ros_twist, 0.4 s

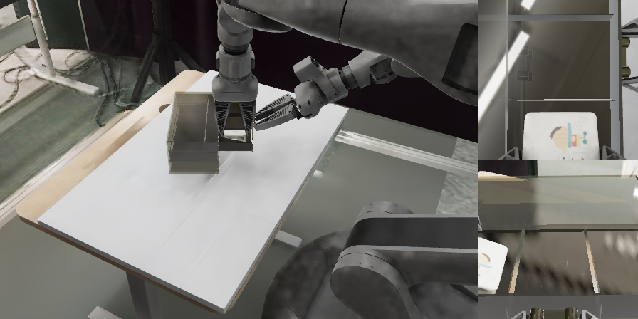R 491 -180 86, 74 41 -53, 48 -88 0, 34. L 509 -79 117, 7 -12 -99, -87 -49 0, 53. Camera 56 753 811, 36 -68 -64, -88 -48 1

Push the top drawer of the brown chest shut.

right_twist: {linear: {x: 0.000, y: 0.000, z: 0.000}, angular: {x: 0.00, y: 0.00, z: 0.00}}
right_gripper: {position: 0.027}
left_twist: {linear: {x: 0.002, y: -0.004, z: -0.015}, angular: {x: 0.02, y: 0.00, z: -0.01}}
left_gripper: {position: 0.068}
